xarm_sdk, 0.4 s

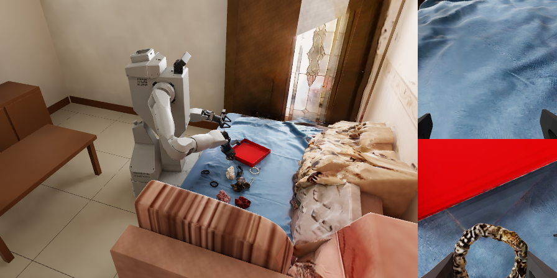R 483 -187 52, 26 19 -95, 57 -82 -1, 57. L 445 244 73, 94 0 -34, -1 -100 -2, 89. Base. Camera 553 -1786 1302, -12 82 -56, 99 14 0
right.set_servo_cartesian([482.6, -186.8, 52.1, -179.5, -18.7, 34.5])
right.set_gripper_position(540)
left.set_servo_cartesian([444.6, 244.2, 73.4, -175.8, -70.3, -4.4])
left.set_gripper_position(844)
base.move(0.0, 0.0, 0.0)

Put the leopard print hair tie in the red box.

right.set_servo_cartesian([495.4, -163.3, 61.4, -179.3, -17.5, 37.7])
right.set_gripper_position(484)
